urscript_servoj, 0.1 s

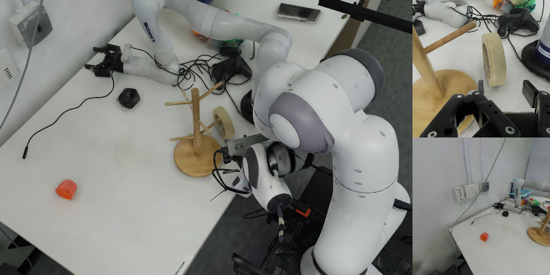R joints -11 18 -7 -159 -158 122 4, 414 -214 91, 68 -56 -47, -65 -76 -3, 59. Camera 100 451 1261, 29 -45 -84, -84 -54 0
servoj([-0.1890, 0.3124, -0.1165, -2.7742, -2.7552, 2.1375, 0.0638])
rq_move(83)

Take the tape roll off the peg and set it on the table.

servoj([-0.1657, 0.2163, -0.1065, -2.8452, -2.6885, 2.1443, 0.0071])
rq_move(82)
